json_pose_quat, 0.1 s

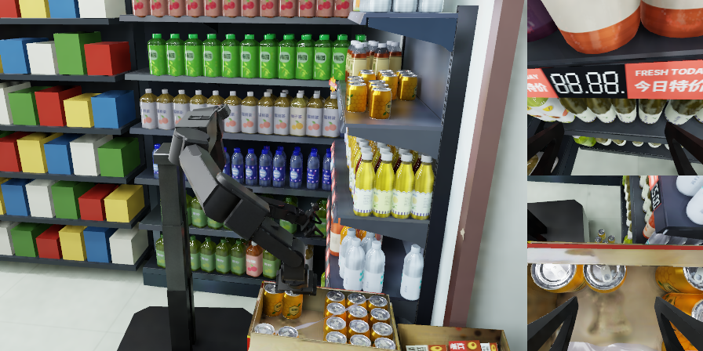R 472 -439 -498, 8 61 -79, 99 -11 1, 76. L 616 276 -644, 86 9 -51, 0 -98 -18, 99. Base. Camera 402 -1657 324, -3 94 -34, 100 3 0
{"right": {"position": [0.472, -0.439, -0.498], "rotation": [0.213, -0.704, -0.631, -0.249], "gripper": 0.076}, "left": {"position": [0.616, 0.276, -0.644], "rotation": [0.077, -0.868, 0.043, -0.489], "gripper": 0.099}, "base": [0.000, 0.000, 0.000]}

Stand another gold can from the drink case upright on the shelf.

{"right": {"position": [0.465, -0.441, -0.514], "rotation": [0.213, -0.706, -0.629, -0.245]}, "left": {"rotation": [0.078, -0.867, 0.042, -0.490]}}
